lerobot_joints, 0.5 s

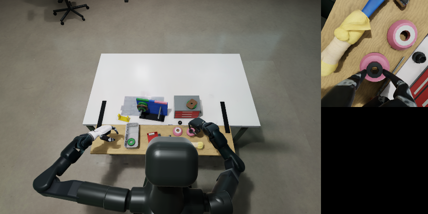R joints -44 -35 26 0 -38 5 55, 477 -160 65, -5 9 -99, 82 57 1, 28, tips 8 91 174, 9 138 188, -5 90 119, -23 94 124, -42 95 121. L joints -27 87 -31 -17 -21 7 -20, 368 327 174, -15 -48 -87, 97 -24 -4, 38, tips -14 107 165, -14 168 173, 1 110 113, 22 112 112, 38 116 113. Camera -89 12 1257, 53 4 -85, 4 -100 -1
{"right_j1.pos": -43.8, "right_j2.pos": -35.4, "right_j3.pos": 26.4, "right_j4.pos": 0.0, "right_j5.pos": -37.9, "right_j6.pos": 4.5, "right_j7.pos": 55.4, "right_grip.pos": 31, "right_thumb_x.pos": 8.0, "right_thumb_y.pos": 90.5, "right_thumb_z.pos": 173.9, "right_index_x.pos": 8.8, "right_index_y.pos": 138.4, "right_index_z.pos": 188.0, "right_middle_x.pos": -4.5, "right_middle_y.pos": 90.0, "right_middle_z.pos": 119.5, "right_ring_x.pos": -23.4, "right_ring_y.pos": 94.1, "right_ring_z.pos": 124.4, "right_little_x.pos": -42.0, "right_little_y.pos": 95.4, "right_little_z.pos": 121.2, "left_j1.pos": -27.4, "left_j2.pos": 86.7, "left_j3.pos": -31.2, "left_j4.pos": -17.0, "left_j5.pos": -20.6, "left_j6.pos": 7.0, "left_j7.pos": -19.9, "left_grip.pos": 40, "left_thumb_x.pos": -14.0, "left_thumb_y.pos": 106.9, "left_thumb_z.pos": 165.0, "left_index_x.pos": -13.8, "left_index_y.pos": 168.4, "left_index_z.pos": 173.0, "left_middle_x.pos": 1.0, "left_middle_y.pos": 109.8, "left_middle_z.pos": 112.6, "left_ring_x.pos": 21.6, "left_ring_y.pos": 111.8, "left_ring_z.pos": 112.4, "left_little_x.pos": 37.8, "left_little_y.pos": 115.5, "left_little_z.pos": 112.8}

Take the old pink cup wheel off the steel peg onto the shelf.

{"right_j1.pos": -45.5, "right_j2.pos": -35.1, "right_j3.pos": 28.0, "right_j4.pos": 7.1, "right_j5.pos": -33.2, "right_j6.pos": 3.9, "right_j7.pos": 52.6, "right_grip.pos": 0, "right_thumb_x.pos": 8.0, "right_thumb_y.pos": 90.4, "right_thumb_z.pos": 174.0, "right_index_x.pos": 8.8, "right_index_y.pos": 138.4, "right_index_z.pos": 188.0, "right_middle_x.pos": -4.5, "right_middle_y.pos": 90.0, "right_middle_z.pos": 119.5, "right_ring_x.pos": -23.4, "right_ring_y.pos": 94.1, "right_ring_z.pos": 124.4, "right_little_x.pos": -41.9, "right_little_y.pos": 95.4, "right_little_z.pos": 121.0, "left_j1.pos": -27.4, "left_j2.pos": 86.7, "left_j3.pos": -31.2, "left_j4.pos": -17.0, "left_j5.pos": -20.6, "left_j6.pos": 7.0, "left_j7.pos": -19.9, "left_grip.pos": 45, "left_thumb_x.pos": -14.0, "left_thumb_y.pos": 107.0, "left_thumb_z.pos": 165.0, "left_index_x.pos": -13.8, "left_index_y.pos": 167.6, "left_index_z.pos": 173.0, "left_middle_x.pos": 1.0, "left_middle_y.pos": 109.8, "left_middle_z.pos": 112.6, "left_ring_x.pos": 21.6, "left_ring_y.pos": 111.8, "left_ring_z.pos": 112.3, "left_little_x.pos": 37.8, "left_little_y.pos": 115.5, "left_little_z.pos": 112.7}
